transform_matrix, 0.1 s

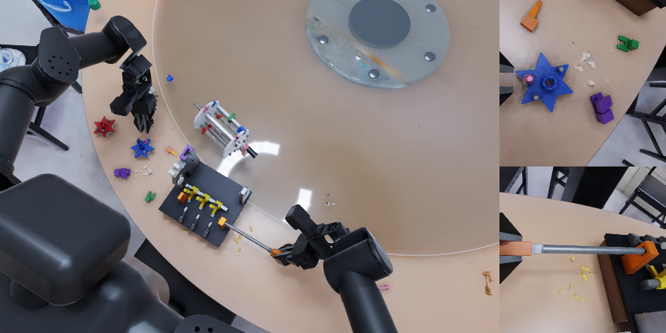R 227 -284 114, -45 47 -76, 87 1 -50, 14. L 353 310 65, -47 -16 -87, -31 95 -1, 14. Camera 162 -221 1010, 26 16 -95, 52 -85 0
right matrix: 0.227 0.866 -0.446 0.227 0.880 0.013 0.474 -0.284 0.416 -0.500 -0.759 0.114; gripper: 0.014
left matrix: -0.828 -0.308 -0.469 0.353 -0.264 0.951 -0.160 0.310 0.495 -0.009 -0.869 0.065; gripper: 0.014

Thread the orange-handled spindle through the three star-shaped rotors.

right matrix: 0.231 0.862 -0.451 0.224 0.883 0.008 0.469 -0.290 0.408 -0.507 -0.759 0.113; gripper: 0.000
left matrix: -0.828 -0.308 -0.469 0.353 -0.264 0.951 -0.159 0.310 0.495 -0.008 -0.869 0.065
